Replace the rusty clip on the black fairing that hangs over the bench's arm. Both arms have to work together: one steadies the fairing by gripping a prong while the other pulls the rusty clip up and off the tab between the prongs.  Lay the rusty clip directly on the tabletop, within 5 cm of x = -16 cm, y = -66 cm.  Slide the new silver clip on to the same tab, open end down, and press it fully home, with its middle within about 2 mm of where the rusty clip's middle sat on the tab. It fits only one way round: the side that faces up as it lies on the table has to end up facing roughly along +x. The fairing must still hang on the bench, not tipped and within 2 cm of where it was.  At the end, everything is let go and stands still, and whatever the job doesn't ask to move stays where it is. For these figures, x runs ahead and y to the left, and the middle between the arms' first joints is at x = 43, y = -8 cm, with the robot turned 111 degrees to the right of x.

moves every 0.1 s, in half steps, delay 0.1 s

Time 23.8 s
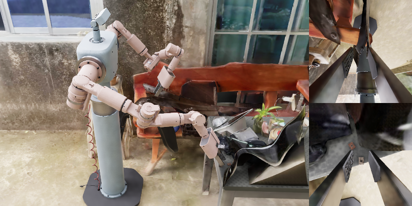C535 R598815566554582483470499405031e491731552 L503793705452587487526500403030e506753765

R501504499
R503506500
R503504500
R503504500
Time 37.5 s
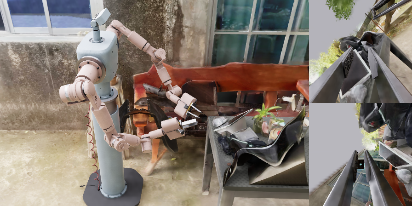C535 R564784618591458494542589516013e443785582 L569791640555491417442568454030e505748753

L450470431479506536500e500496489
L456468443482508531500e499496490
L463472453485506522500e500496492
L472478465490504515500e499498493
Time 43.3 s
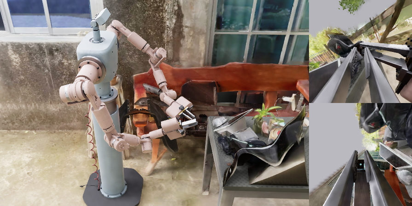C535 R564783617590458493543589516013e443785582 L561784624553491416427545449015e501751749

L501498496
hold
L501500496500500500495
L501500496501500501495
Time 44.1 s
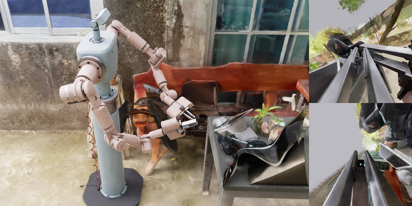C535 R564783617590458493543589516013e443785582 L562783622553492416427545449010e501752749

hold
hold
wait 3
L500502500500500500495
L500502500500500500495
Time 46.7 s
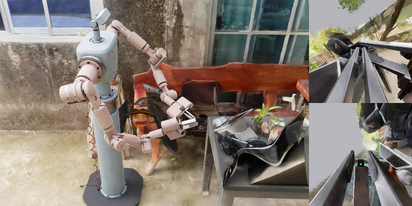C535 R564783616590457494543588517026e443784577 L562784622553492416427545449005e501752748

R531528298e501496366
R525514321e500490381
R510502413e498494441
R502498479 L500500500500500500507
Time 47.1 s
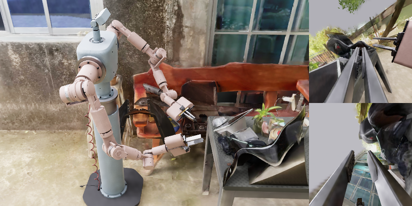C535 R569788584590458493543589516026e444784562 L562784622553492416427545449005e501752748

hold
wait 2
L499502499e499500499
L493506493501502501500e501498499
L485512487506504503500e501498501
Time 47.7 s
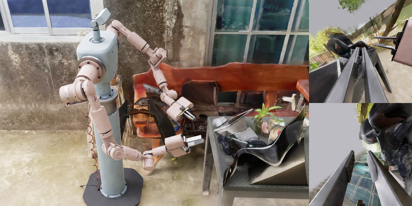C535 R569788584590458493543589516026e444784561 L561785621553493415426545450005e501752748

L478520483510506504500e503498503
L471526478514508506500e504496504
L464530474517510506500e504496504
L454534472518512507500e504496504
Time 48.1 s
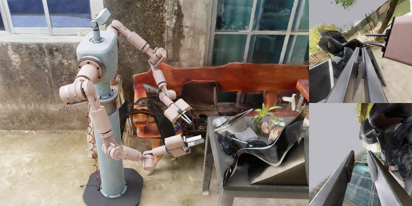C535 R569788584590458493543589516026e444784561 L554791616547505412421547461005e501751748

L445536472521516507500e504496504
L436538470524518508500e504494504
L428536475525520506500e504494504
L416536478525522506500e506494506
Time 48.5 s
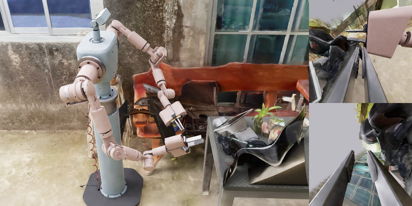C535 R569788584590458493543589516026e444784561 L541798611535521409415547478005e502750749

L413534487527524502500e506494506
L405532491528526503500e506494506
L401528501531530501500e506492506
L394524511530530502500e508490506
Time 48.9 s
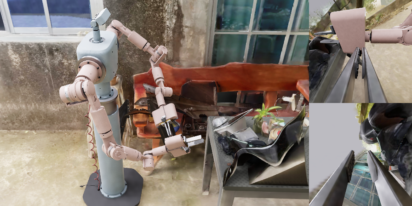C535 R569788584590458493543589516026e444784561 L518806610514544411413548510005e503749750

L396520522530532496500e508488506
L398518532530536494500e506490506
L402514542528536492500e506492506
L406512555528536492500e507492507
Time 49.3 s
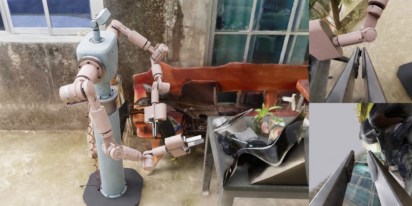C535 R569788584590458493543589516026e444784561 L499810616497560420420546538005e504747751

L412508565529538489500e507490507
L422504572529536486500e506490506
L435502579527536485500e506492506
L443500585527536485500e506492506
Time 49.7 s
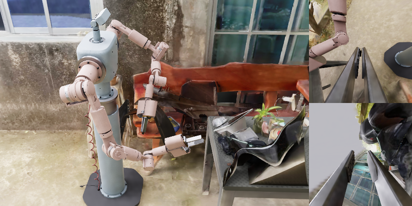C535 R569788584590458493543589516026e444784561 L482811631483576437439542567005e505745753

L456498590526534486500e506490506
L466494591524534485500e506490506
L475494593523530483500e506492506
L483492589522528482500e504492504
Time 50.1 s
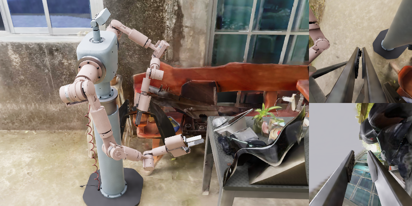C535 R569788584590458493543589516026e444784561 L474811650479588457462533586005e507744754

L494490586522528482500e504492504
L500488581519526485500e504492504
L503488575517522486500e504494504
L507490568517518486500e503494503
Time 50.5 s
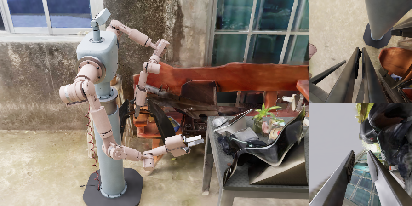C535 R569788584590458493543589516026e444784561 L473808670484596476485522596005e508742755

L509490558513516488500e503496503
L509490550512514489500e501496504
L509492541509510492500e503496503
L507492527506508494500e501496501
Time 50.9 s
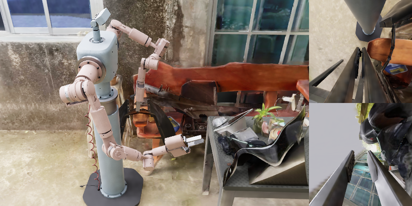C535 R569788584590458493543589516026e444784561 L474807678488598484495516599005e508741755

L504496516504504496500e500498500
L503498506e500500500
hold
hold
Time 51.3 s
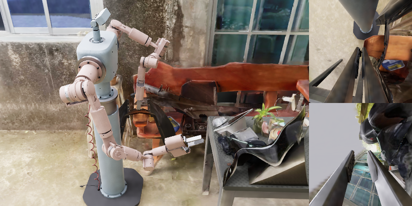C535 R569788584590458493543589516026e444784561 L475806681490598486497514599005e508741754

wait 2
L495516532516502496500e499498487
L492538593541506485500e498492460
L498536605546508481500e497488456
L502516554523508489500e498492474
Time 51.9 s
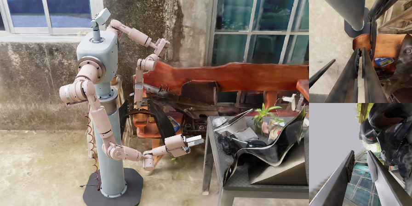C535 R569788584590458493543589516026e444784561 L475812695498600508500492600005e508740751

L501502510504504496500
hold
hold
hold
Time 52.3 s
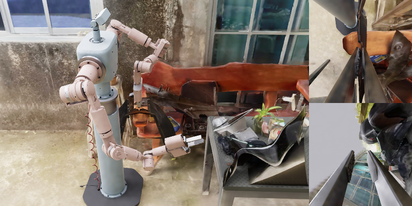C535 R569788584590458493543589516026e444784561 L475812697500600510501490599005e507740749

hold
L500502500
L499502501
L497504503
L497504503e487530504
L497504503e484534504
L496504501
hold
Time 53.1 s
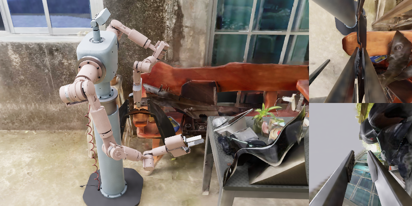C535 R569788584590458493543589516026e444784561 L474813697500600510502490599005e506744749

L500504500
L501506501e491518503
L500506500e490520504
L499506501
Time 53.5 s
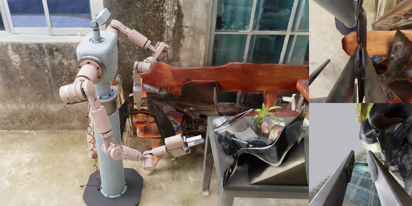C535 R569788584590458493543589516026e444784561 L475814697500600510502490599005e505746750

hold
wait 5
L500502500
L500504500
L499504501
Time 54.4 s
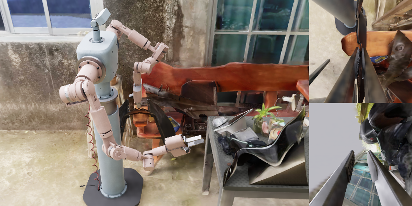C535 R569788584590458493543589516026e444784561 L475814697500600510502490599005e504747750

L500504500
L500504500
L500504500
L500504500e493512501
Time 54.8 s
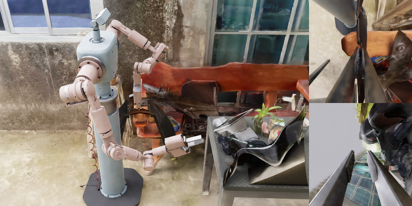C535 R569788584590458493543589516026e444784561 L475815697500600510502490600005e504747750

Le493512501
L499504501
L499504501
L500504500
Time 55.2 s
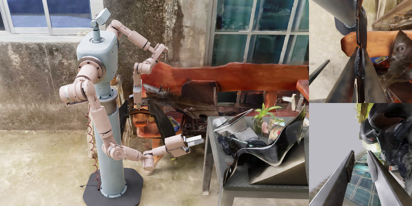C535 R569788584590458493543589516026e444784561 L475816697500600510502490599005e503749751

L500504500
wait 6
L497502500
L500506500
L500508500
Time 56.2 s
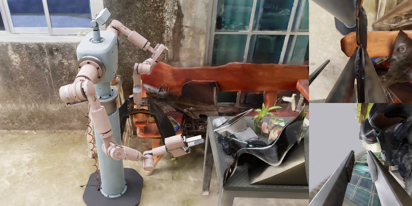C535 R569788584590458493543589516026e444784561 L475816697500600510502490600005e503749751

L500504500
L499504501
L500506500
L500506500
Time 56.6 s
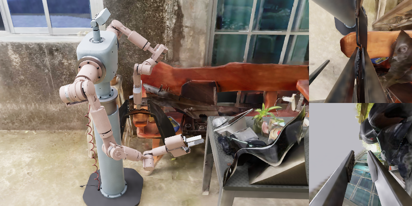C535 R569788584590458493543589516026e444784561 L475818697500600510502490600005e503750751

L499504501
L500504503
L500504500
L500504500
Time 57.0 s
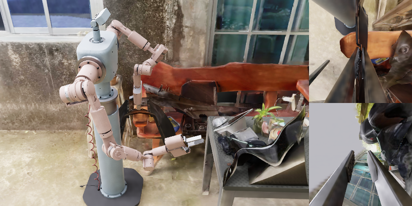C535 R569788584590458493543589516026e444784561 L474818697500600509502491600005e502750751

L501506501
L501504501
L500504503
L499504501
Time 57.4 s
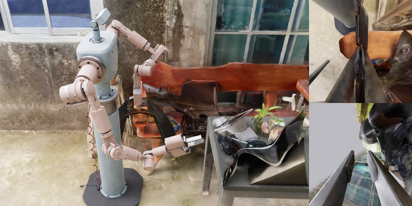C535 R569788584590458493543589516026e444784561 L475819698500600510502490599005e502750752

L500504500
L500504500
L499504501
L500504503
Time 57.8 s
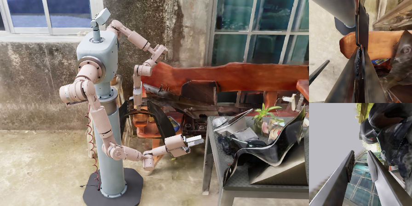C535 R569788584590458493543589516026e444784561 L475820697500600509502491600005e502751752

L500500500
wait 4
L500500500500500500514
L500500500500500500514
L500500500500500500506
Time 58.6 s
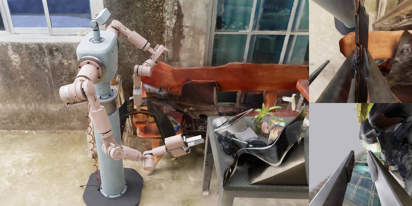C535 R569788584590458493543589516026e444784561 L474820697500600510502490600018e502751752

hold
hold
hold
L500486500
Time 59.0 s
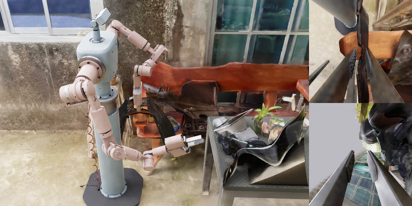C535 R569788584590458493543589516026e444784561 L474820697500600510502490600018e502750751

L500472500
L502442484500500500517
L502418470500500500517
L501412446499500499531
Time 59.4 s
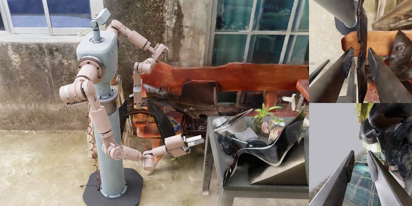C535 R569788584590458493543589516026e444784561 L475807693501599510501490599043e503745745

L501418432499502499526
L498450455500502500509
L499484484e492502483
Le493512498
